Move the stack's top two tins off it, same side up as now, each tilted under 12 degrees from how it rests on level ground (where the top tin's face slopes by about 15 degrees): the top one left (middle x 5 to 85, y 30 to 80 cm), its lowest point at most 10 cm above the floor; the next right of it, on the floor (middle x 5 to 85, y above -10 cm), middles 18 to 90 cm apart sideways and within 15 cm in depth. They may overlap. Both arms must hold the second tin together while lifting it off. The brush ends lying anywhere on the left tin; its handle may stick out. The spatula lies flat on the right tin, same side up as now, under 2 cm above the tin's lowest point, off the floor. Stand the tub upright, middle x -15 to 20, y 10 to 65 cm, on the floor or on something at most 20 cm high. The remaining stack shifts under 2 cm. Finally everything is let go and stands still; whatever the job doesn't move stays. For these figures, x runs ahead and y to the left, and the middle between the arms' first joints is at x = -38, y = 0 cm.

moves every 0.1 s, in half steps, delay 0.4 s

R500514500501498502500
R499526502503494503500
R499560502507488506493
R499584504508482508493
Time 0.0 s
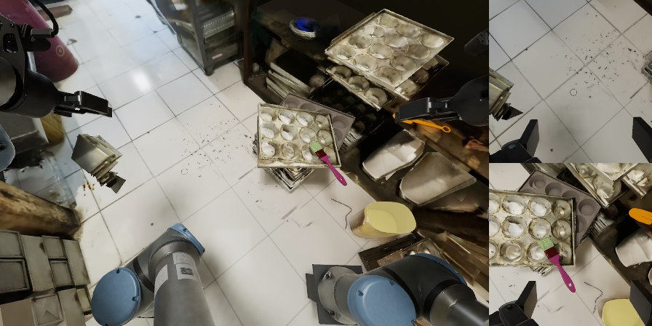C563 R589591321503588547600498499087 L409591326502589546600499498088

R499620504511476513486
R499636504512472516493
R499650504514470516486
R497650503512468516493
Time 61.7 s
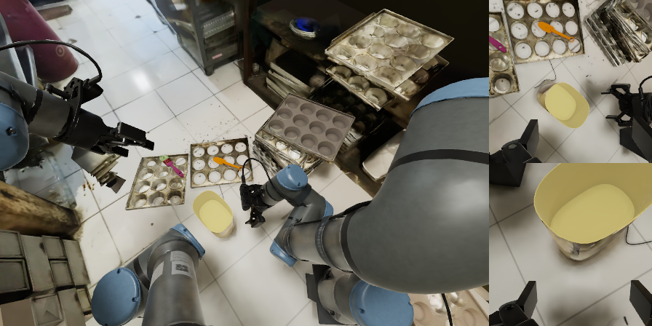C563 R494701294454588489485505599087 L429615314540590516591460498088

hold
hold
hold
hold
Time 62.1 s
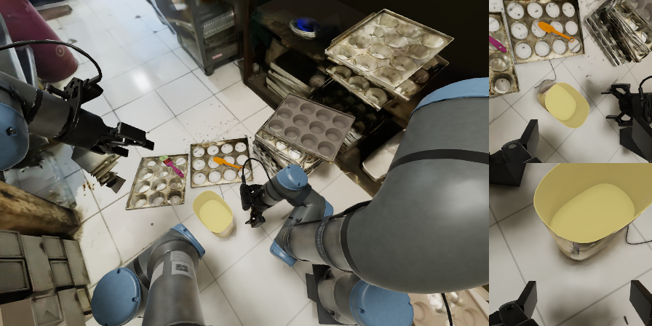C563 R494701294454588489485505599087 L429615314540590516591460498088

done
